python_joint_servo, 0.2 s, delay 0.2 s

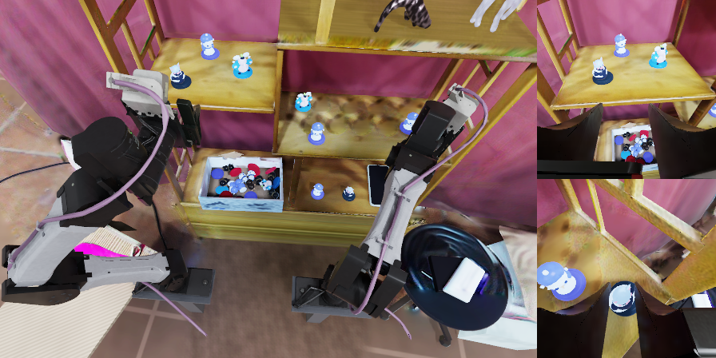R joints -25 70 73 -21 18 5, 327 -439 334, 69 -67 -29, -70 -72 0, 29. L joints -60 49 87 -30 -55 7, 209 147 505, 99 -8 8, -8 -100 -1, 58. Camera -196 -47 900, 54 3 -84, 8 -100 1
right.servo_j([-0.440, 1.223, 1.274, -0.368, 0.315, 0.094])
right.gripper.move(0.029)
left.servo_j([-1.050, 0.858, 1.512, -0.516, -0.960, 0.122])
left.gripper.move(0.058)

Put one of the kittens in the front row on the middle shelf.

right.servo_j([-0.441, 1.211, 1.257, -0.362, 0.310, 0.094])
right.gripper.move(0.014)
